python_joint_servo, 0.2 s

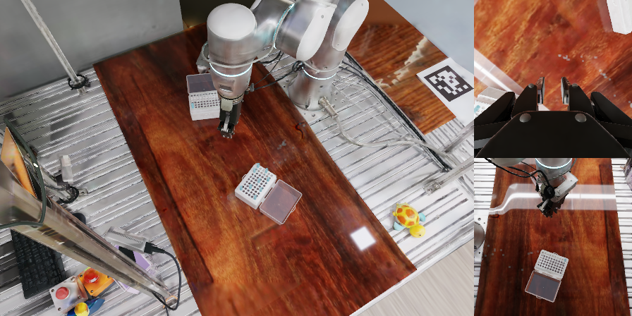R joints 14 1 12 142 1 51 70, 378 67 124, 0 0 -100, -69 -72 0, 23. Camera 633 541 1001, -23 -39 -89, -88 48 2
arm.servo_j([0.251, 0.020, 0.207, 2.474, 0.010, 0.882, 1.224])
arm.gripper.move(0.023)

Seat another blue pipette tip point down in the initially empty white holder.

arm.servo_j([0.319, 0.016, 0.274, 2.470, 0.010, 0.881, 1.054])
arm.gripper.move(0.022)
